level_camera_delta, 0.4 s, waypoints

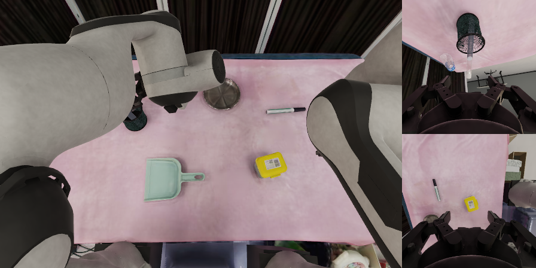R 264 545 210, -2 100 0, -6 0 -100, 85. L -223 643 391, -78 59 20, -32 -11 -94, 85. Camera 850, -1 93 36, 100 1 0

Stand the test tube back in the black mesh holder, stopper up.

L499498498500500500500
